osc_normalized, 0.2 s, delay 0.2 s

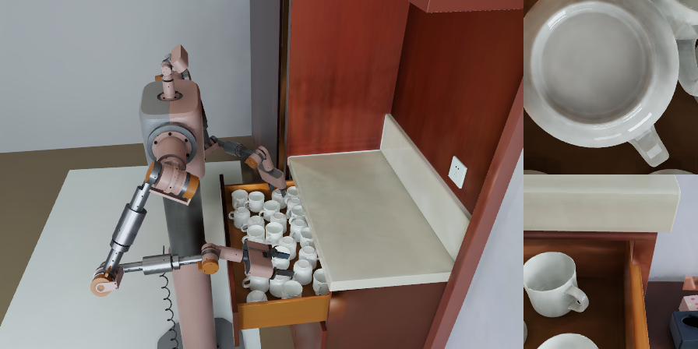R 367 -415 259, 93 0 -36, 0 -100 1, 78. L 446 239 96, 28 21 -94, 60 -80 1, 72. Camera 111 -1554 1440, 12 82 -56, 99 -14 0

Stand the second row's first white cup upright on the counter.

[0.000, 0.000, 0.000, 0.000, 0.000, 0.000, -1.00, 0.001, 0.003, -0.012, 0.000, 0.000, 0.000, -0.83]
